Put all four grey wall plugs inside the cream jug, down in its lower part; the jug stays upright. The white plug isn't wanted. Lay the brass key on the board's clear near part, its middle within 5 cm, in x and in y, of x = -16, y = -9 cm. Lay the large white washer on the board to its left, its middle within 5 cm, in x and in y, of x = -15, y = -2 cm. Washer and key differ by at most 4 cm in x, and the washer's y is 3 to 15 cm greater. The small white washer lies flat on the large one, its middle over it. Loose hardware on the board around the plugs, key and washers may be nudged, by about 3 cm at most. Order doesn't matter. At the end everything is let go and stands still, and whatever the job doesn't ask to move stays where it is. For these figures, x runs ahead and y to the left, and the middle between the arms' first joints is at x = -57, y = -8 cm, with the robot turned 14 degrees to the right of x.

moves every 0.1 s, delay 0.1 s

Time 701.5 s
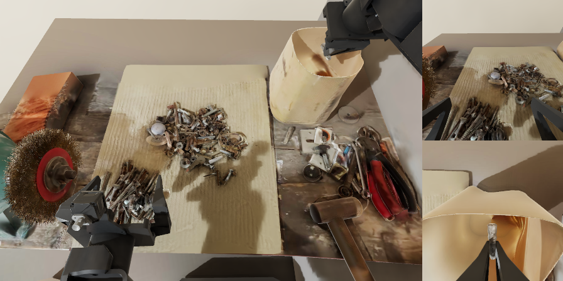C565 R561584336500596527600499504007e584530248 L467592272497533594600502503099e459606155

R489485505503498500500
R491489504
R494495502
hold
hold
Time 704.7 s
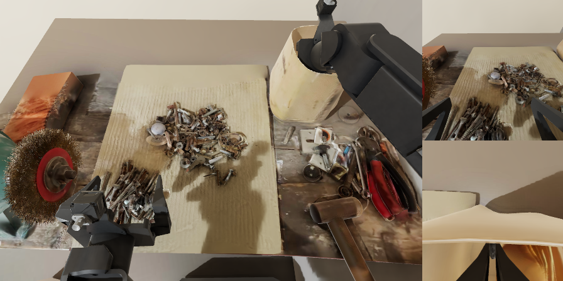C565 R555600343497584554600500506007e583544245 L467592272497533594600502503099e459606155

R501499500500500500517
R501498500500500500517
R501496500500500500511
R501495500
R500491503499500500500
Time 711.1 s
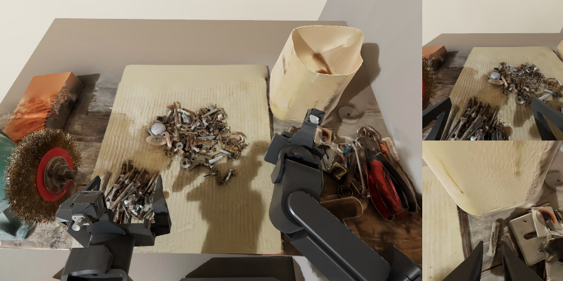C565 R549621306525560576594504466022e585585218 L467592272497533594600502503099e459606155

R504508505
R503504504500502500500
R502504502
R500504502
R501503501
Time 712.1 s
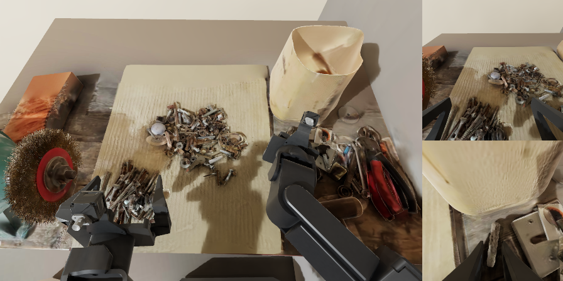C565 R550626309526559576593504464022e582586217 L467592272497533594600502503099e459606155

R501503500
R501503499e502497503
R502503499e503497503
R503502500499499499495
R503503500499499499495
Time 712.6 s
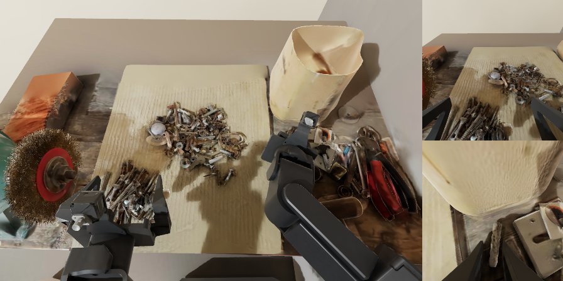C565 R550626309527559576593506463022e581586218 L467592272497533594600502503099e459606155

R503502500499499499495
R503502499
R503501499
R503501499
R503501499499500499495
R502501500499500499495
R501501500500499500495
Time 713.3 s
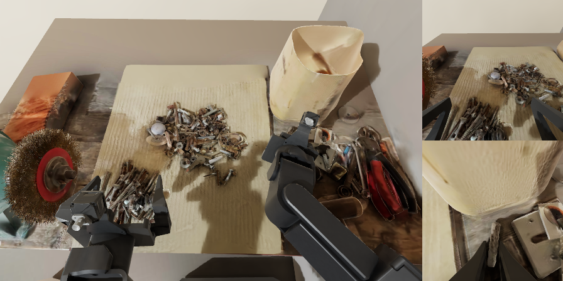C565 R550626309527559576593505463014e582586218 L467592272497533594600502503099e459606155

R501501500500499500495
R502501500500500500495
R503501499500500500495
R502501499500500500495
R502501499500500500495
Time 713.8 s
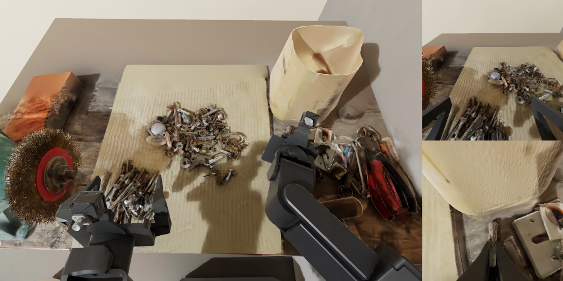C565 R550626309527559576593505464007e582586218 L467592272497533594600502503099e459606155

R502501499500500500495
R502501499500500500507
R502501499
R502502499
R503502499
R502502499
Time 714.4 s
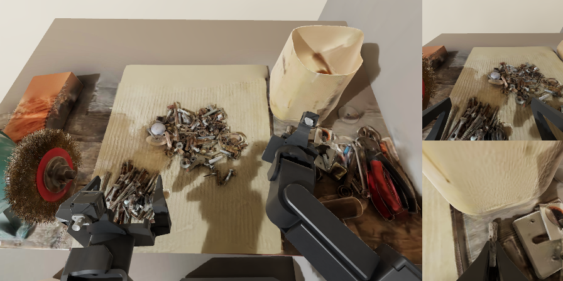C565 R550626309526559577593505464007e583586218 L467592272497533594600502503099e459606155

R502501500
R502501500
R502501500
R502501500
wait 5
R501496498
R500490496
R496479493
R490470491
R478459492499494503500
R471451494496490505500
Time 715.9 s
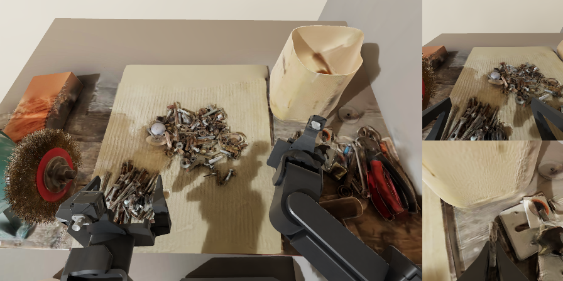C565 R551625302528565571592502462007e586584219 L467592272497533594600502503099e459606155

R472432502497489504500
R471419506497490504500
R473414514498491503500
R476418518497492503500e500443539
R484422522497494501500e498442534
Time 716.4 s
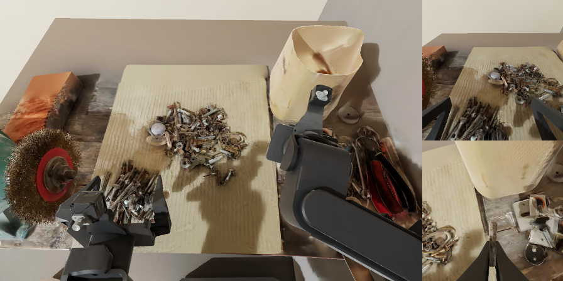C565 R542602298515580558596502473007e592566233 L467592272497533594600502503099e459606155

R487427522496495501500
R490427525496495500500
R495428528495496500500
R503445531495496500500e498443516
R509458535497495499500e500454510
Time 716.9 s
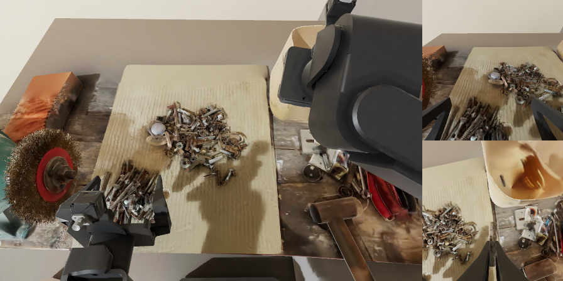C565 R538574306507590544598501482007e592541245 L467592272497533594600502503099e459606155

R516468534497495498500
R523480534496497500500
R526485536497497501500
R527487536497497501500e500470503
R519486525e499470503
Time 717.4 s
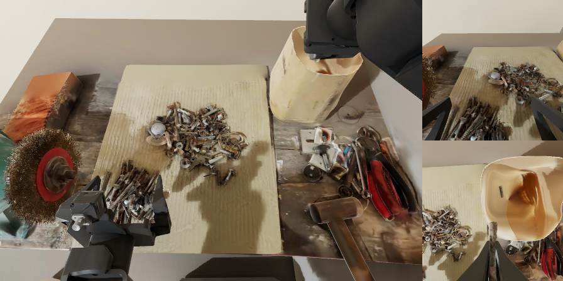C565 R544570319501595532600501495007e592529247 L467592272497533594600502503099e459606155

R523485527502500497500
R518494528499495499500
R520500530497497500500
R510494523
R498493516503500500500
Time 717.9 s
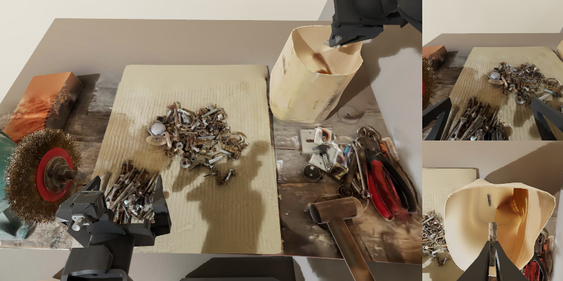C565 R558574331501596526600499500007e591523248 L467592272497533594600502503099e459606155

R492496513504498500500
R491501510503498500500
R490500508503498500500
R489500506502498501500
R489501505
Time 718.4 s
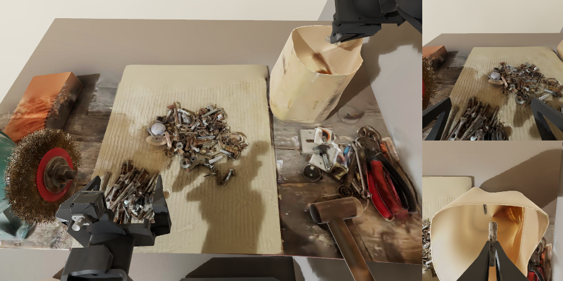C565 R560577336500596530600499501007e586522249 L467592272497533594600502503099e459606155

R488501504
R488500504502498500500
R487500504503498500500
R488500504502498500500
R487497503e488493501
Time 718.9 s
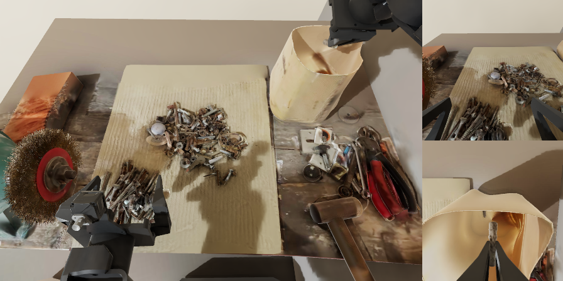C565 R561581337500595530600499501007e584523249 L467592272497533594600502503099e459606155

R487493503
R490489504503497497500
R488487505503498499500
R487487504503497499500
R487487504503497499500
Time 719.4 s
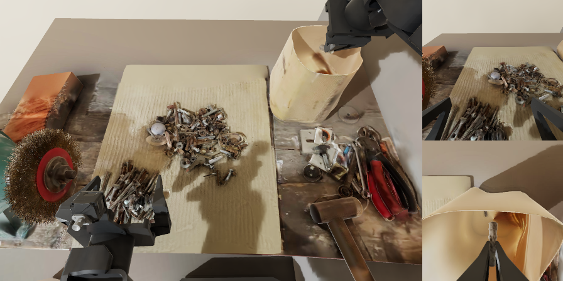C565 R560582337499596529600501501007e583523249 L467592272497533594600502503099e459606155

R489487504502498499500
R491489503
R495493502
R503500501
R504502500
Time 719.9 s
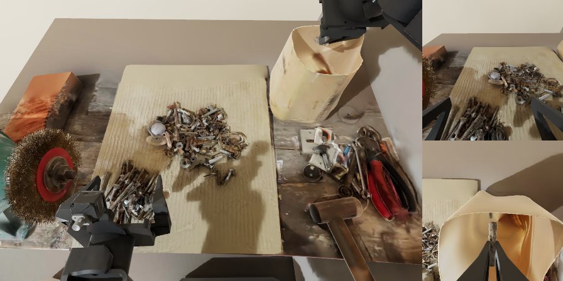C565 R556579338498595531600501503007e581521249 L467592272497533594600502503099e459606155

R504502500
R502501499
R502501499
hold
hold
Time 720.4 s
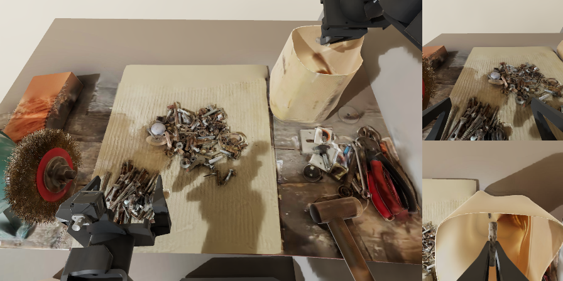C565 R557579338499595531600500503007e581522249 L467592272497533594600502503099e459606155

R501510500503499500500
R503519499506499500500
R504529498506499501500
R502533499506500501500
R498527502506500501500
R495520504507499501500
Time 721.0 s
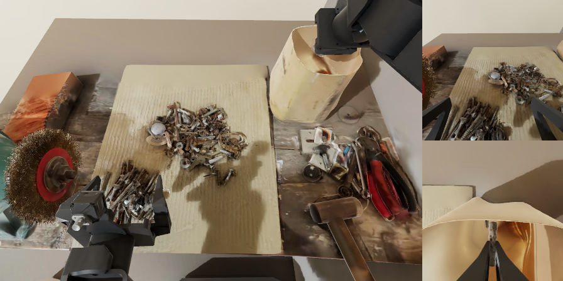C565 R558588340500591542600499503007e586529248 L467592272497533594600502503099e459606155

R497519505507500501500
R496521503505500501500
R499520501503500501500
R498517500
R498515500501501501500
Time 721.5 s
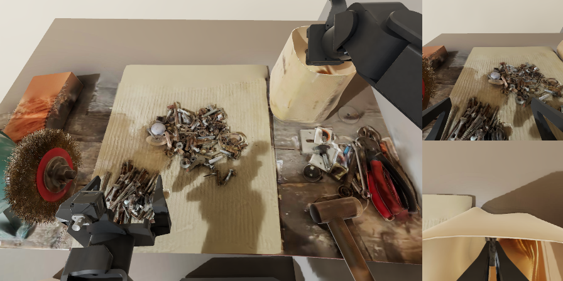C565 R558594343499585553600499504007e585534248 L467592272497533594600502503099e459606155

R499516500
R499517499501501501500
R500518498
R499516498500501501500
R499511499
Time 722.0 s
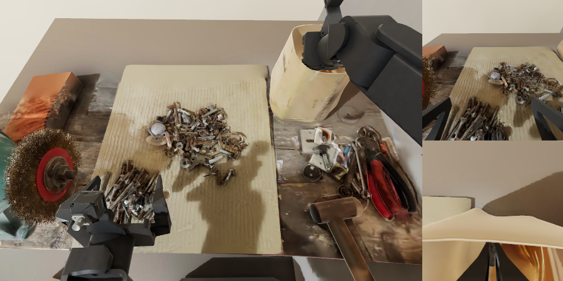C565 R558598344499583556600499503007e583535247 L467592272497533594600502503099e459606155

R497508497
R498507497
R497506497
R498506497
R497506497
R497505498
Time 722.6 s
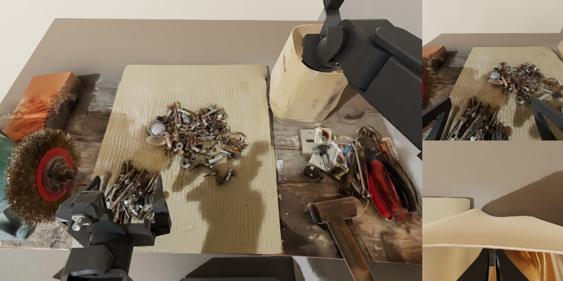C565 R558599344499583556600499503007e582536247 L467592272497533594600502503099e459606155

R497503499
hold
hold
hold
hold
hold
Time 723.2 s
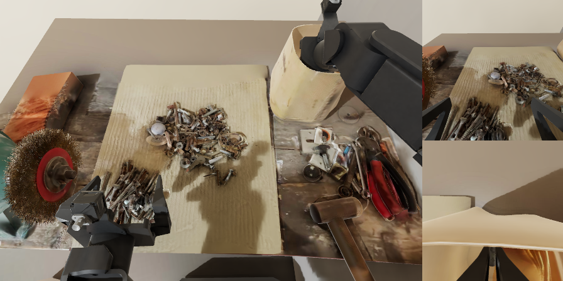C565 R557600344499583556600500503007e581536247 L467592272497533594600502503099e458606155

hold
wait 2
R500499500501499500517 L504503503495503500490
R500498500501499500517 L507506505490507501490
R500496499500499500511 L509503510489510501479
R501494500 L510505512487511502484
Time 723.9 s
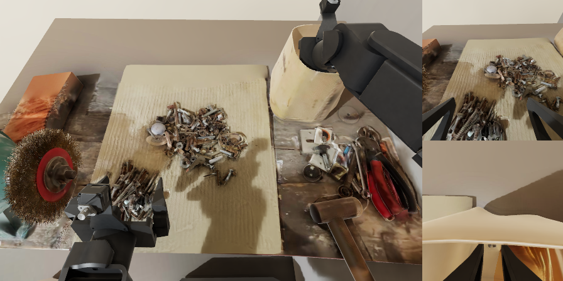C565 R556600344498583556600500503021e581536247 L468594272503543590600502496085e456606158

R503490504500501500500 L512508512485512503476
R505487507 L513509512485512503485
R505481508499502499500 L511509512486511504477
R500474508499501499500 L512510511485511505486
R497469506498500500500 L512511511485512505478
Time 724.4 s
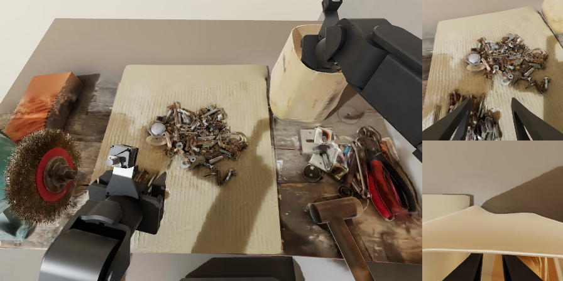C565 R557598344499584553600499502022e580534248 L475598276517566573597502476045e449602173

R500470502496500500500 L511509512485512505487
R503469500494501500500 L510511511485511507485
R503466499493500500500 L511511512486511507493
R505459497492501499500 L512512510485511507494e483477538
R503455494491500499500 L510512510485511508500e481474539
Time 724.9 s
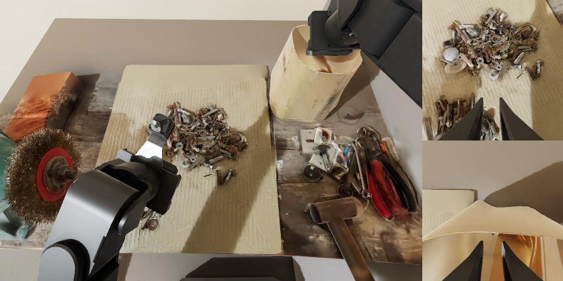C565 R557588341499591541600500502022e579527249 L482603281523584549589502455020e445596189

R498454493495499500500 L504511510487510510500
R494454492499499500500 L507510509488508507500
R494461492500498500500 L508509506490507505500e485473529
R488464494508498499500 L505509506490508508500e479464533
R480465494514498499500 L499509507490508510500
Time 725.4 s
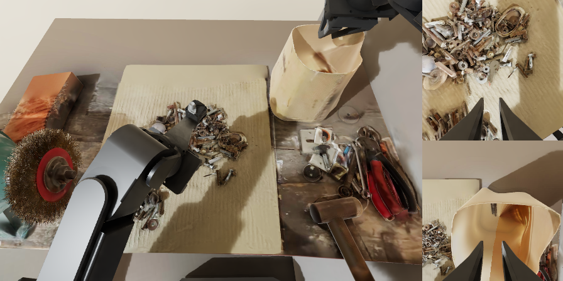C565 R554571336500594533600501498022e585520249 L488607284519595525579500439019e438582207

R477471492513495499500 L501508508492506509500
R485485494507496499500 L505511507490507509500
R496496497502497499500 L508514506487510511500e503455541
R505501499 L499514510492507511500e504462533
R507501500 L493513509496503508500
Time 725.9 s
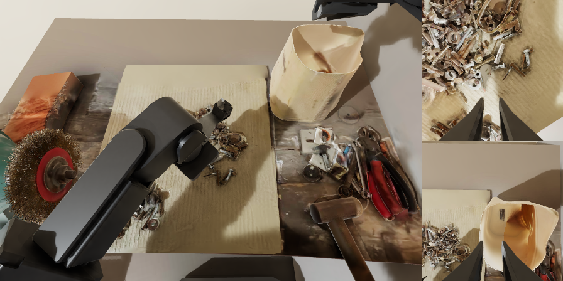C565 R547562334498590544600501502022e590520249 L493610288508599508569501428019e436566222

R507502500 L494517501495501505500
R507502500 L499516499496501503500
R505501499 L504510501497502502500e503483512
R502500499 L505507502498502502500e503479515
L496505505500502506500
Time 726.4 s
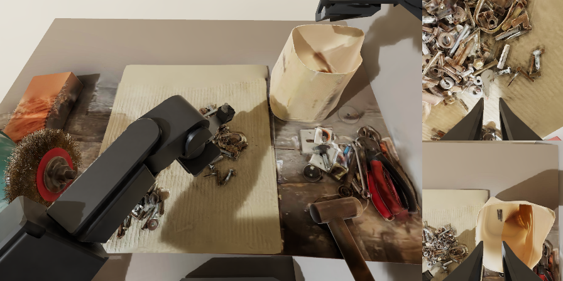C565 R549563334499590544600500502022e590520248 L493617287505600502567498426019e438560227

L495508503499500503500
L498508500498501502500e503488508
L499505500e502488507
L496499503
L497499503
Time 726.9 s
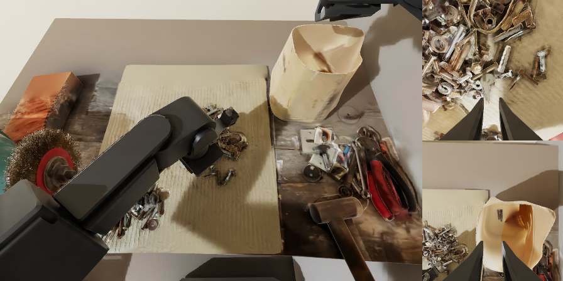C565 R548563334499590544600500502022e590520248 L493619288501600500565499424019e439555231

L497499502
L497499502
L497499502
L498499502
hold
hold
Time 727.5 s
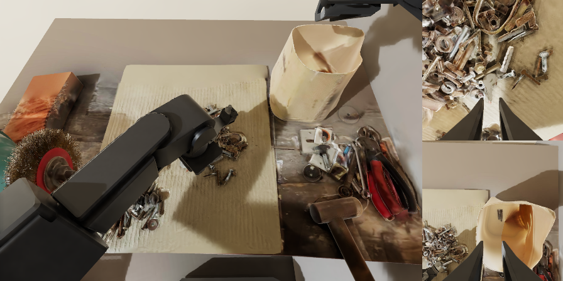C565 R548563334499590544600500503022e590520248 L492619289501600500566500425019e439555231

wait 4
L500505499500498500504
L501508498500496500500
L502511496499496501500
L503512495e503495504
L503513494e502492505
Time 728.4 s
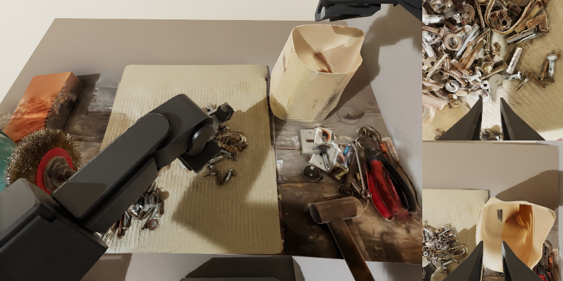C565 R548563334499590544600500502022e590520248 L492620289501600501570500428021e439554231

L501509496
L501504501
L501505499
L502505498e502493504
L503504498e502493504
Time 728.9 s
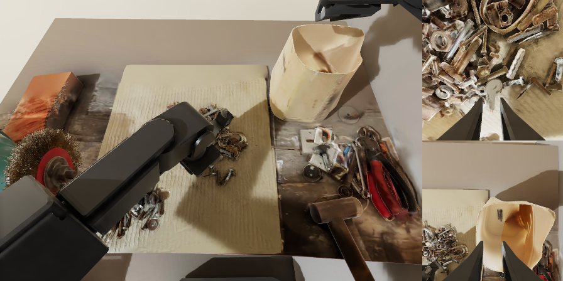C565 R548563334499590544600500502022e590520248 L492624289500600501570500429021e440553233

hold
hold
L502501499
L502501498
L502501499
L502501499
L502501499
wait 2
L501501499
L502501500
L502503500
L502504500
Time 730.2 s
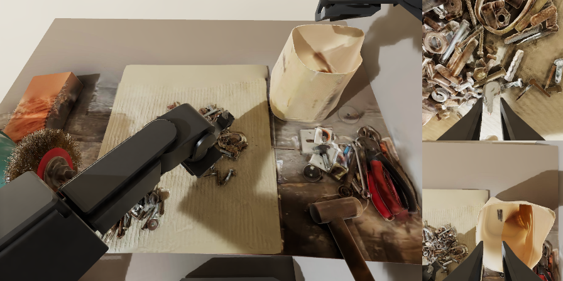C565 R548563334499590544600500502022e591520248 L492625289500600500570500428021e441551234

L503504499e503493504
L503505499e503492505
L499503499
hold
hold
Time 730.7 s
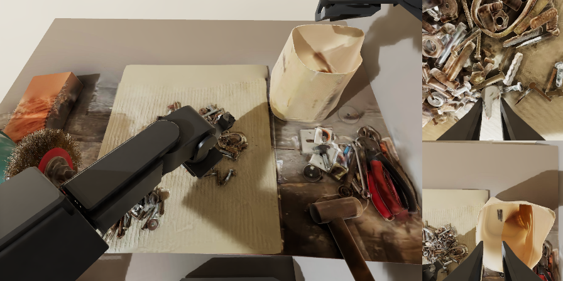C565 R548563334499590544600500502022e591520248 L493626288500600501569500428021e442549235

hold
L499502500
hold
hold
hold
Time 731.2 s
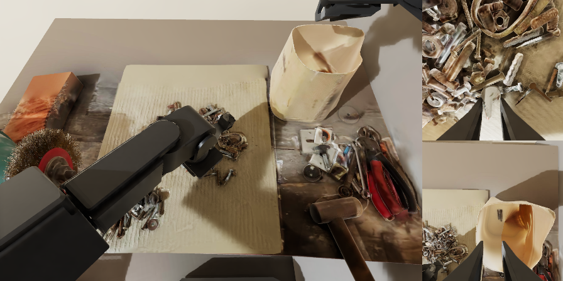C565 R548563334499590544600500502022e591520248 L493626288500600500569500428021e442549235

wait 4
L499500499
L498500498
L498499498500499500495
L498499497500500499495
L498499497500501499495
L499500497500501499495e498492502
L499500498500500500495e498492503
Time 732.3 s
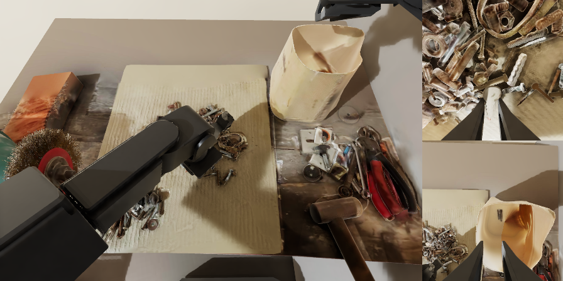C565 R548563334499590544600500502022e591520248 L492626289501600501571500429016e442549235

L498500497500502502495
L501500497500501500507
L501500497
L501500497
L500500497
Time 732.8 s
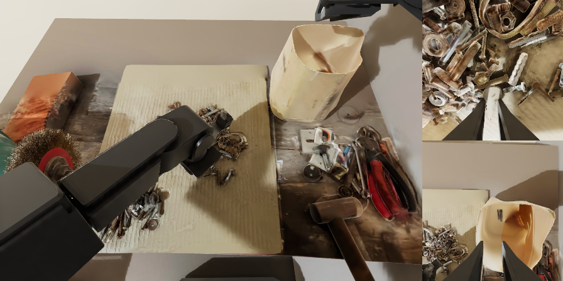C565 R548563334499590544600500502022e591520248 L492626289501600501571500429015e442547236

L500500497
L500500498
hold
hold
hold
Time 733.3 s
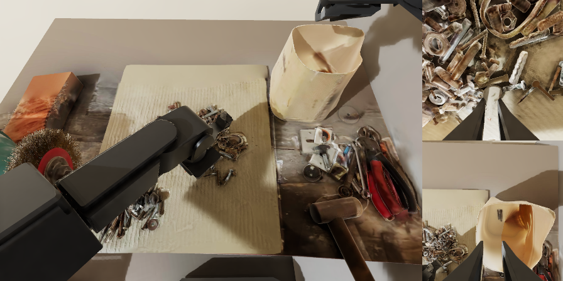C565 R548563334499590544600500502022e591520248 L492626288501600501570500429015e441547236

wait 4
L501499499
L501497499
L501495500
L501494501
L501494502
L502494503e501492503
L502495503e501492503
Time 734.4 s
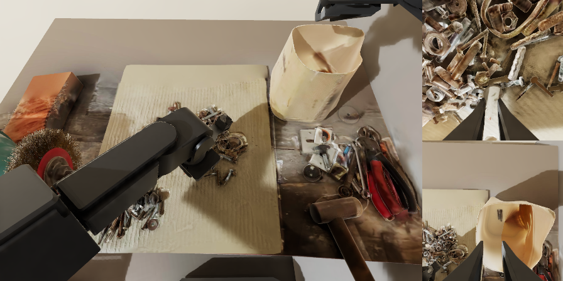C565 R548563334499590544600500502022e591520248 L491626287500600500570500429015e440547235

L501494503
L501495504
L502495504
L502495504
L502495504
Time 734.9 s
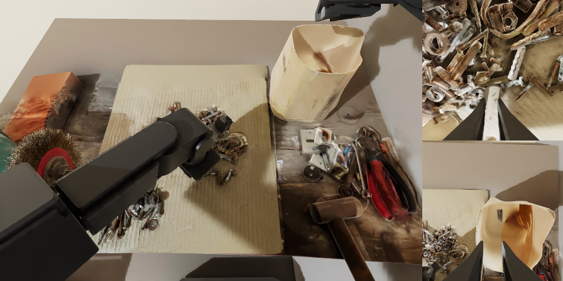C565 R548563334499590544600500502022e591520248 L491626287500600500570500429015e441546236

L502495504
L501496504
L501496503
hold
L501503498
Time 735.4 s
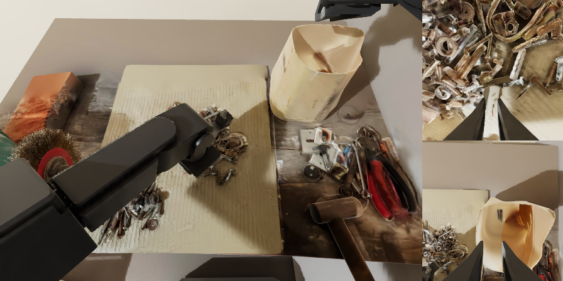C565 R548563334499590544600500502022e591520248 L491624288500600501570501429014e441545236

L501503497
L500503498
L500503498
L500502498
L500502498
L500502499
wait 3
L499495500
L500489500
L501480501
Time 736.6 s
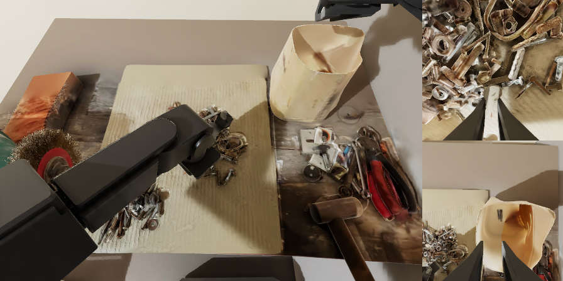C565 R548563334499590544600500502022e591520248 L492624287500600500570500429014e440544236

L499473503
L503469498
L509470489e489480501
L518481475e492485500
L518489471502504501500
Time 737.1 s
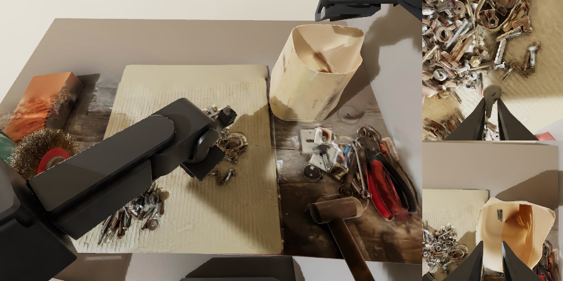C565 R548563334499590544600500502022e591520248 L494615283501600499572499431014e437541235

L517496470500504500500
L515499467500503500500
L514501466e500497501
L514500468500503501500e502494503
L511505474499504502500
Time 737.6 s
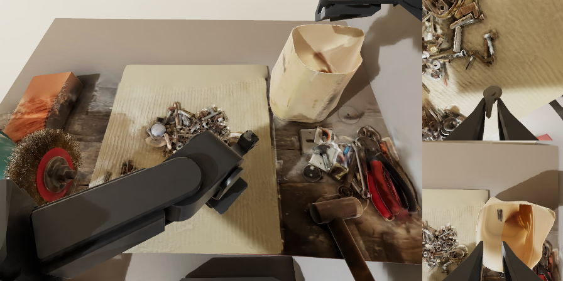C565 R548563334499590544600500502022e591520248 L502614269501600500572499430014e436540235

L510507486
L508513487
L509514486
L507511488e508498504
L504508495e507494505
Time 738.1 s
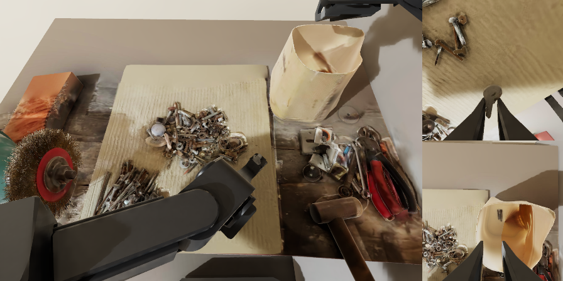C565 R548563334499590544600500502022e591520248 L505618261501600499571499430014e437542235

L501505499
L502503504
L501505503
L500507503
L499508502
